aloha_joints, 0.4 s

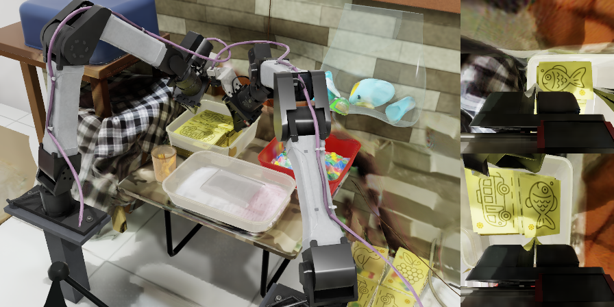R joints 38 144 129 -40 -27 -47, 442 99 55, 12 67 -74, 99 0 16, 0. L joints -17 104 68 -11 -19 -8, 445 230 73, 70 13 -70, 4 -99 -15, 0. Camera -569 -419 721, 74 39 -55, 48 -88 1
[-0.291, 1.821, 1.179, -0.195, -0.331, -0.142, 0.00, 0.656, 2.510, 2.246, -0.706, -0.472, -0.824, 0.00]

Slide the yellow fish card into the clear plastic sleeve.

[-0.291, 1.832, 1.158, -0.160, -0.330, -0.144, 0.00, 0.656, 2.510, 2.246, -0.706, -0.472, -0.824, 0.00]
